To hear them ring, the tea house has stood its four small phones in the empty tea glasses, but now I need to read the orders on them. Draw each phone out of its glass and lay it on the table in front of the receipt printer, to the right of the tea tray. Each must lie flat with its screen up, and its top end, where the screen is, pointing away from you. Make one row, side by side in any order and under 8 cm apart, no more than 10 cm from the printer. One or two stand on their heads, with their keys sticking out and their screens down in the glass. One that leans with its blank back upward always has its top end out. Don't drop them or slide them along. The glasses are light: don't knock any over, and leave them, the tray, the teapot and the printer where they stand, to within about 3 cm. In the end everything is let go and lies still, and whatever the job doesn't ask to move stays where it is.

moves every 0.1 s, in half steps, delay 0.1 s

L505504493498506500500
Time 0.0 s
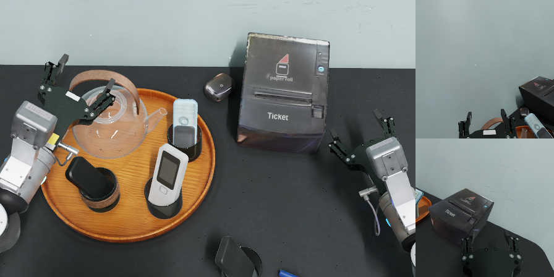C557 R560681378475510596591468526070e593656238 L452651383538494592586538466071e400652246

L509508489496510502500
L516516474492520505500
L527522463488528505500
L528528455487532507500
L533530449487534507500
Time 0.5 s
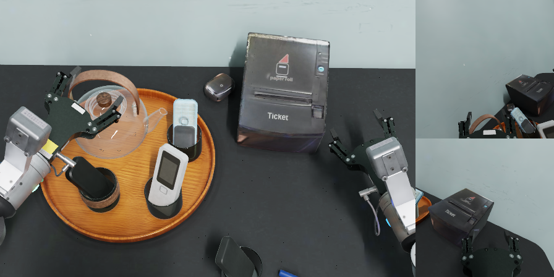C557 R560681378475510596591468526070e593656238 L457655377554501584578537450071e396649245

L533534445487534507500
L535536444487534507500
L519524466490520505500
L519520468490518505500
L530528453488528505500
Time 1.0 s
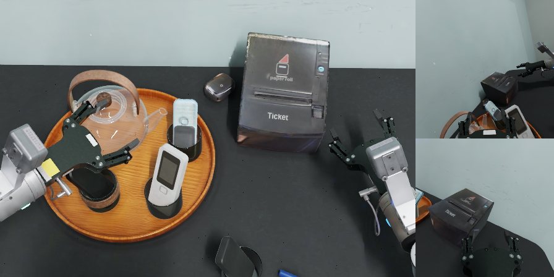C557 R560681378475510596591468526070e593656238 L465662364574513566560534427071e391644244

L523522464492522505500
L521522466492520505500
L532528453488526505500
L523522466490520505500
L523522466492522505500
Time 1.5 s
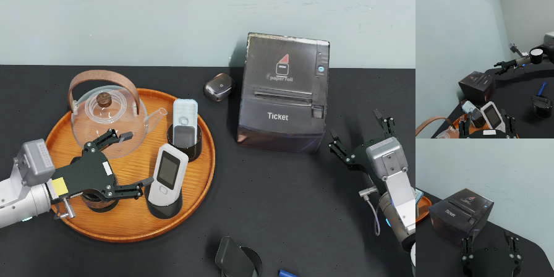C557 R560681378475510596591468526070e593656238 L472669353586522547540529413071e390642246

L532528455488528505500
L525520467490520503500
L527518467490520503500
L534528455488530505500
L525520469492520503500
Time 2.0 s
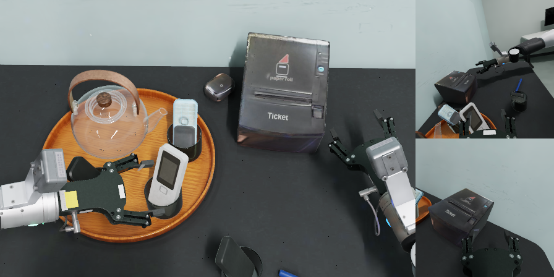C557 R560681378475510596591468526070e593656238 L479675342592529525519522404071e391642250

L524516476492520505500
L531522463488528505500
L524514478492518503500
L522514482494518503500
L524518476490524505500
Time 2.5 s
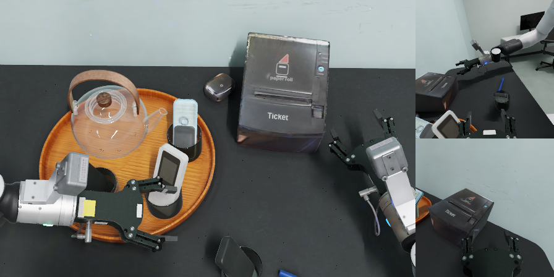C557 R560681378475510596591468526070e593656238 L485680334594534504499514401071e395643257

L522512482492520505500e510486541
L519508488494516505500e508480541
L513510489494518505500
L515508491494516503500
L514504495496510500500
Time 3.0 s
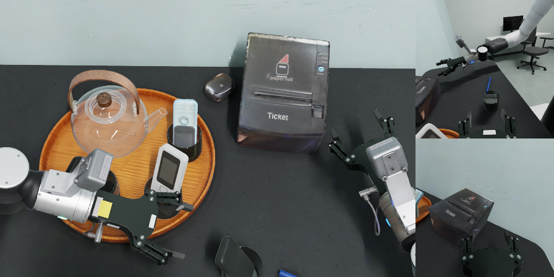C557 R560681378475510596591468526070e593656238 L489684329592537485481507402071e399641265

L511506493496512502500e507480533
L511506493494514503500e508474539
L510506495494514505500
L508504499498508502500
L508502499498506500500
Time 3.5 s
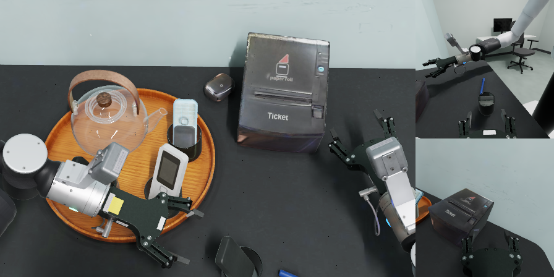C557 R560681378475510596591468526070e593656238 L492685327589537474471502404071e402639273

L506502497498506502500e502478524
L504500500e500480518
hold
hold
hold
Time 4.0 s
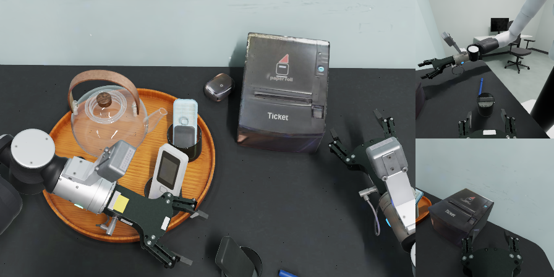C557 R560681378475510596591468526070e593656238 L493685326588538470468501405071e403636276

hold
L514504497
L527510489500502502500
L548518479500506502500
L562524474e520498518
L554522477e514494517
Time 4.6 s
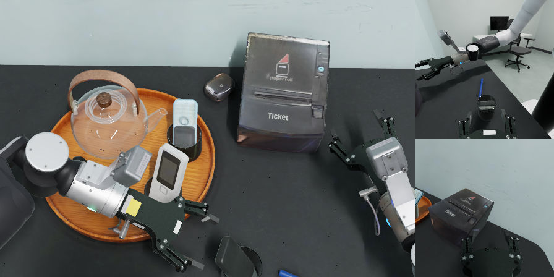C557 R560681378475510596591468526070e593656238 L499688325587539470467501406071e405637277

L536516480
L523508490
L515504493
L507504493500502500460
L506504495500502500460e499486510
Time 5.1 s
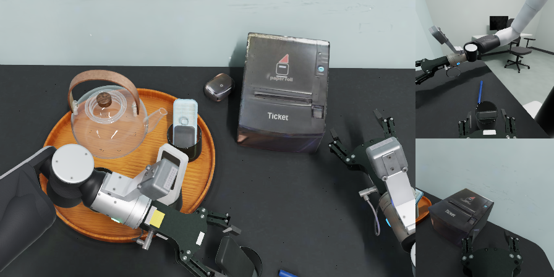C557 R560681378475510596591468526070e593656238 L506690322587539469466501406064e407636279

L504504496500502500460e497486510
L500502500502500502460
L496490500500500502460
L494480501500500502460
L492452505
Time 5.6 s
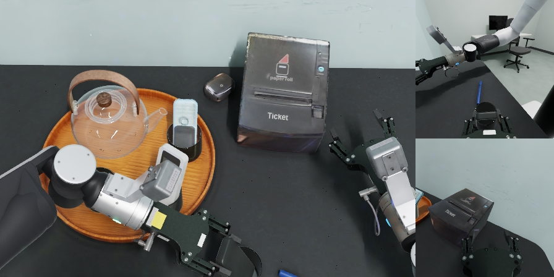C557 R560681378475510596591468526070e593656238 L506690321586539468465501406047e406634280

L489430507
L491440507
L495440507496494500490e472460503
L497432506490488503490e468454499
L495438507492490505490
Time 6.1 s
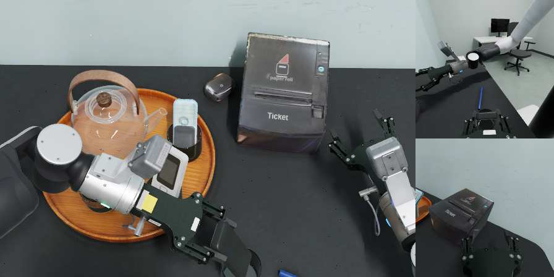C557 R560681378475510596591468526070e593656237 L504676323587539471469498405047e400628279

R496496496502502498500 L501438508488486505490
R491492493504504496500 L505430514483478508490
R491496493 L505446512488484505490
R480490482506508495500 L509450515486484505490
R471478471509514491500 L514442525479476508490
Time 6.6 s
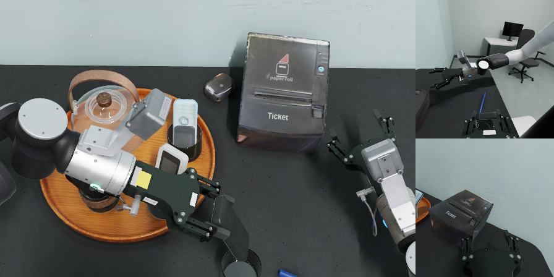C557 R560679377479508597591465522070e593657236 L504662326589541478484484403047e395621278

R452474458511512489500 L521430534481472508490
R451470454511514489500 L524438538481474508490
R449470451511514489500 L528446540479474508490
R447468451511512491500 L532448543479474508490
R465484469506506495500 L522466522488488505490
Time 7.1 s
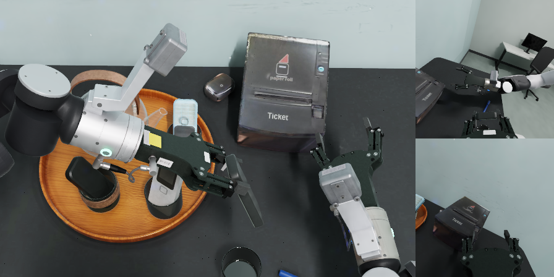C557 R551670368493498600588453505070e589660229 L509648336589546492511463408047e396617281

R465482469506508495500 L523472528488486505490
R464470461509514491500 L530472541481476508490
R463482469506506495500 L525472528488486503490
R467482471506506495500 L525476526490488503490
R464470461509514491500 L528480540483480508490
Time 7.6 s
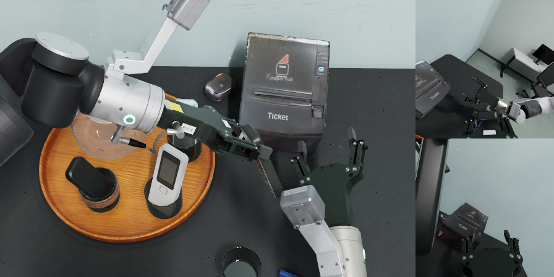C557 R543664360501492600585448495070e584662226 L514642344587550499527452416047e402616286

R465480471506508495500 L525480526490488503490
R465480473506508495500 L522484520492490503490e518478518
R467468465511514489500 L521490528486484505490e520472522
R452464462513514489500 L525486534487484507490
R457468468511514489500 L525490532487484507490
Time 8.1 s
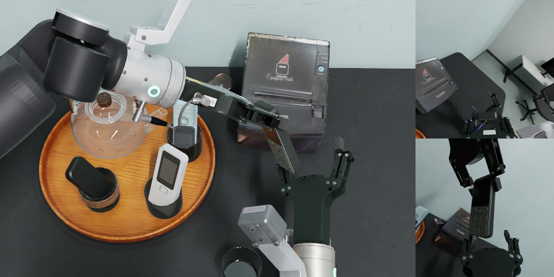C557 R535656351512482598578441480070e577665224 L520639352584554505541444428047e408614291

R464470477511516489500 L527490532485482507490
R473470487513516489500 L527490532484482505490e533462525
R484484496507508493500 L518490520492490503490e518460516
R490490501506506495500 L510498521495490507490
R496490504505508493500 L514500521491488507490
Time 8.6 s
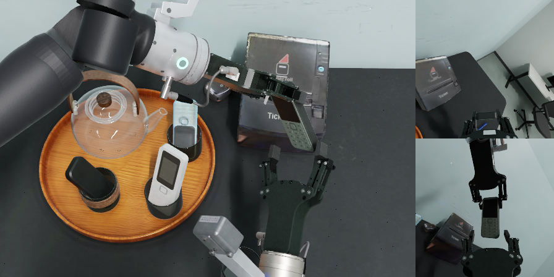C557 R529650347521472594570437466070e569668226 L525637359580559510552438442047e415608296

R494490505506506495500 L518498518490490505490
R496490504506506495500 L513498515492492505490
R496492502504504498500 L509500513494492505490e515478509
R496494504502504498500 L511498511494492503490e513478507
R498496504504504498500 L509500513494492505490
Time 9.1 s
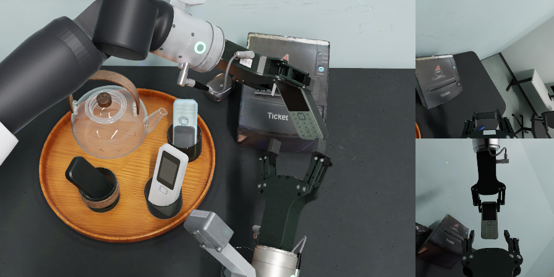C557 R528648348525468591565436460070e566668228 L528637363577562512559436451047e420605299

R498496504 L509500513494492505490
R498496504502502498500 L509500509496494502490
R498494502 L504500504
hold
hold
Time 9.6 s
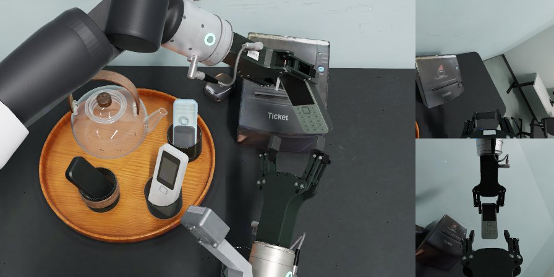C557 R528647349526466590563436457070e565668229 L529637365576564513562435456047e423603300

hold
R505498508506494495500
R511496515509488491500
R519492534511486489500
R521482550511486489500
R519478550507494491500
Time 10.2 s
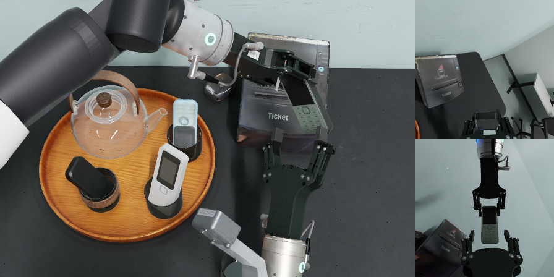C557 R529646353516459590564435459070e570667232 L529637365575564513563435457047e423603300

R514478543
R507486527
R504490518 Le506514499
R503496508500500502460 Le506514499
R502498504500500502460
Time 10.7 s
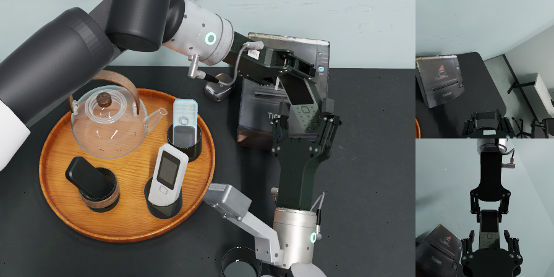C557 R532643361514457589562434458064e572666238 L529637365575564514563436457047e423603300

R502500502500500500460
R500500502500498500460
R500500502500498500460
R500502502498500500460
L494494499500500500524
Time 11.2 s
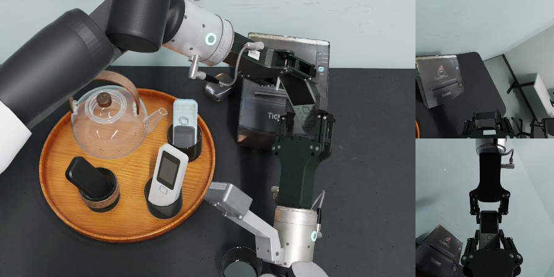C557 R532642361514456589563434458047e572666239 L529637365575564514563435457047e423604300

L490490497500500500524
R504506500496500504490 L471474495500502500521
R504506496493500507490 L453460496502502500505
R503512492485502513490 L448446501508504499500
R503518490482502518490 L449442497512510497500
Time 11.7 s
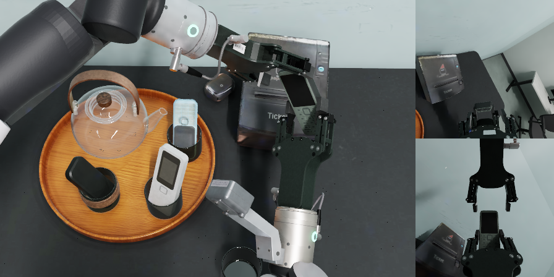C557 R532644361516462591565435461047e571666237 L524631363576564512561435455070e419602299

R501514490485500515490 L462454500512508497500
R501522490481502516490 L453466496516510498500
R501530490476502520490 L441470488522518500500
R499518490485500515490 L455480494514510499500e462484482
R501520492487502515490 L455504494510504501500e456480476
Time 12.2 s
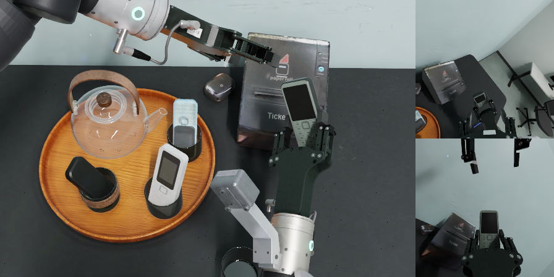C557 R533650359521481596575440472047e568667232 L511620361579560511553442438070e409601294

R499534492480502518490 L439522490517504508500
R497528492481502516490 L441522492515502509500
R497526492485502515490 L449532489511500509500
R497532494483502516490 L449544489511500511500e454486464
R497534494481502516490 L445550489511498513500e454480462
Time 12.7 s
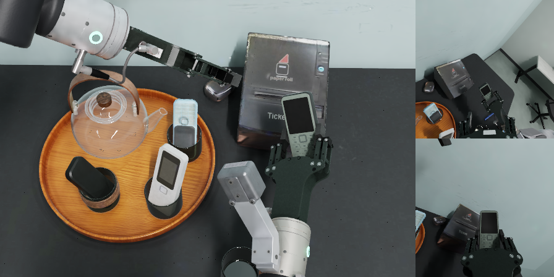C557 R533658358524499597582447479047e564668229 L500626358575564516555453431070e400600288

R497534494482502518490 L445554491510494517500
R495536494482500518490e492502497 L453558490510494517500
R495538494481500516490e496500500 L457562492508494517500
R497536494481502516490 L461568492506492520500
R496540496482502518490 L463570495506490522500e487492485
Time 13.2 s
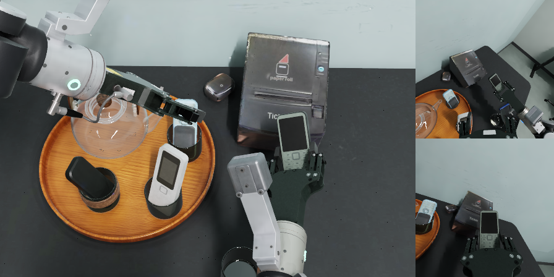C557 R532668357523520595589457488047e561669228 L488640356564573525563468430070e392599281

R496536496483502516490 L473558493504492518500e491488489
R496546496480502518490 L476556496504490520500
R493556495474502523490e491500511 L476562500504488524500
R493562495472504525490e493500515 L484566496502488524500
R498552500476504522490 L492562497502490520500
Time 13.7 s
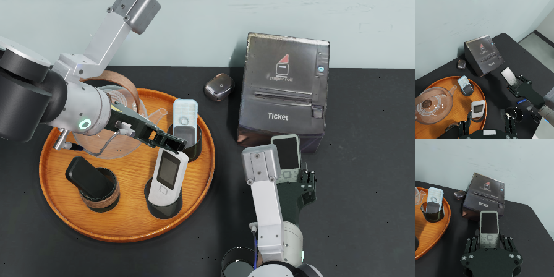C557 R530682355518543589596472494047e556669228 L481656355546582533575484436070e391599280

R498552500474502523490 L496554498500492518500
R496554500472502525490 L498548500500490518500
R498552502474504525490 L500538502500492516500e524492524
R498550500474504525490e503498530 L500534502499494514500e524490522
R498550500480502518490e521498530 L497520506501494512500
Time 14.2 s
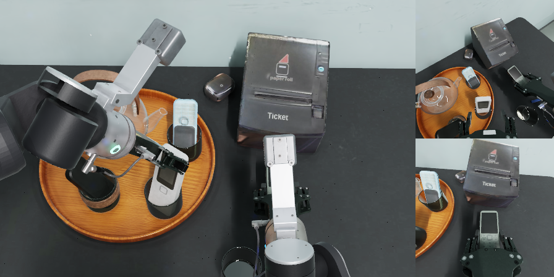C557 R528697354507566575600494496047e552669231 L480668355530588537581497442070e396599284

R509546507487502509490 L498514504501496506500
R506544503492502505490 L498506504
R504536502 L496504504
R500522500e531498509 L498504502
R500514498e535498511 L498502502
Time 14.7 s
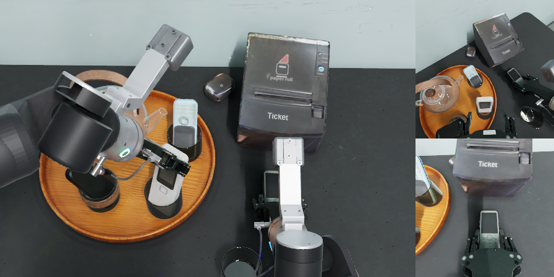C557 R528708355502573568600501495047e555668235 L480670355526589537582500443070e398599286

R504502502 L496502502
L498502502
R502500500500500500514
R502500500500500500507
R502492498500500498506
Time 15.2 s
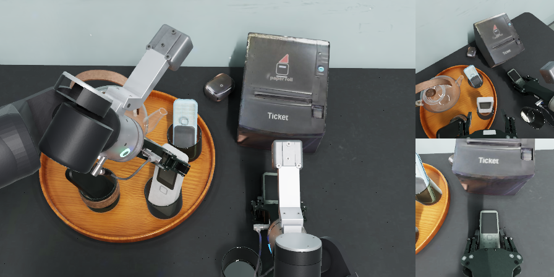C557 R528709355502573568600501495051e559668236 L480670356525589537582500443070e398599287

R500482496 Le502488502
R497470492e516498504 Le502486502
R497466490e520498504
R499466494
R497474494
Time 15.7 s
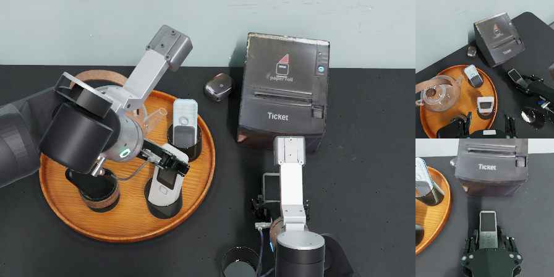C557 R529704353503573568600500495054e561668237 L480671356525589538583501444070e398598287

R497480494
R497486494e516498504
R497486494e523496508
R502482498
R500482498
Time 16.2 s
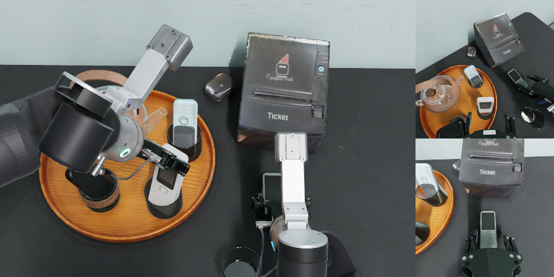C557 R528699352503573568600500495054e563667238 L480670356525589538582500443070e398597287

R498486496
R498492498e513498505
Re515498505
hold
hold
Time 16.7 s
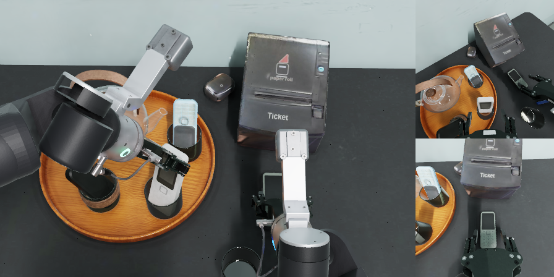C557 R528697351503573568600500495054e565667239 L480670356525589538582500443070e398597287

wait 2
L503514506
L505528512498502500500
L510548517
Re519496508 L512560521
R500496500504498500500e525494506 L511554515
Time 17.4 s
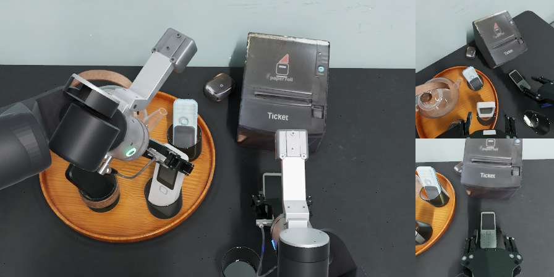C557 R528697351503573568600501495054e565667239 L482676359526589537582500443070e401599289

R504492500508498495500 L507542511
R497488494511498493500 L505524508
R493482489517498490500 L502516504
R489478485521498490516 L500508502500500500460
R484478483521498488516 L498506500500500500460
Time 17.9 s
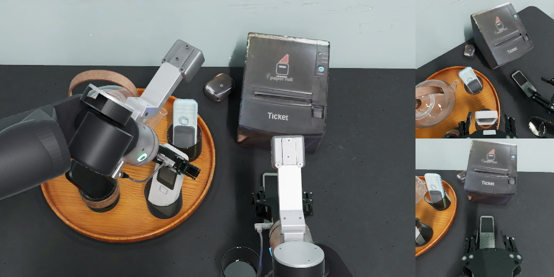C557 R528692351506564577600495496057e570666237 L484683361526589537582500443064e405603291

R482476484521498488510 L498504500500500502460
R480472484521496488500 L498502500500500502460
R478472482521496488500 L498490500500500500460
R478472484521498490500 L498480502500500500460
R479476486519498490500 L503450510
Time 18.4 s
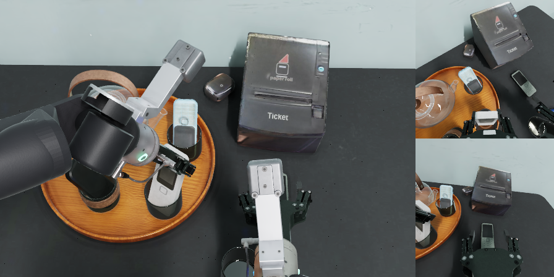C557 R524683349511545589599484495069e573666235 L484683361526590536582500443050e405602291

R481478488517498490500 L507428513
R485488489511498493500 L509436515
R487488493511498493500 L513438513500496496490
R489484495513500493500 L515432509497490492490
R487484495513500493500e489504491 L518418516499488490490
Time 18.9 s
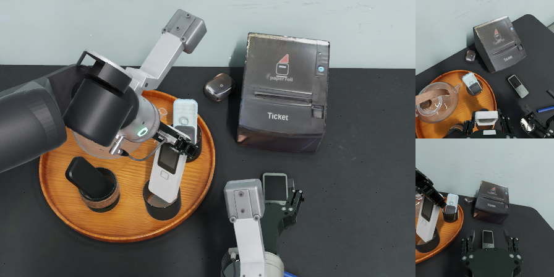C557 R520677347513530594597477494069e573666234 L485670363526590535583497445050e405597292

R486484497517498492500e489504489 L534428515497484486490
R484488496517498492500 L548438518494478482490
R487496495509498493500 L539456512497484486490
R490494501511498493500 L547476514497482486490
R492488505517500492500 L563490512492476483490
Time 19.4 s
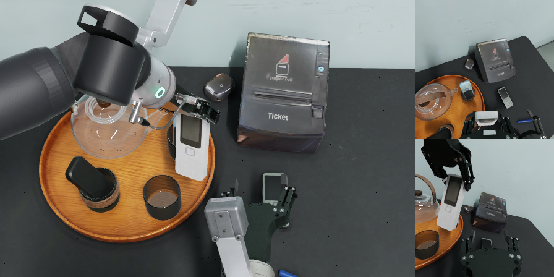C557 R517672346514515598595470491069e572666234 L494656366532588536590484460050e410593294

R494494503513500493500e492502497 L557496507493484487490e536538519
R494498505510500495500e489504493 L547506506495488490490e532552515
R498504504508500497500 L547514504495486486490
R500504504508500495500 L544514502495488488490
R498502504508498495500 L532510503495490492490
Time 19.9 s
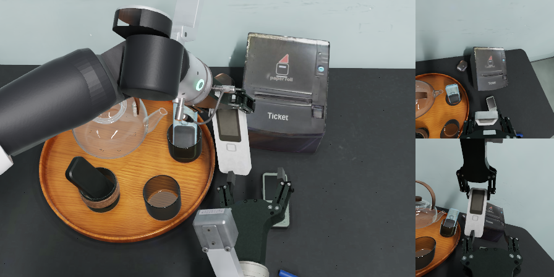C557 R516670348514502599593466488069e571667234 L507656368536586536592472475050e417601298

R500500504506500497500 L528508501495492492490e524550504
Re493502491 L516504500498494496490e516556500
Re491504489 L518508496497496494490
R502508500500500500500 L516504500497496494490
R500506500 L514504503497494494490
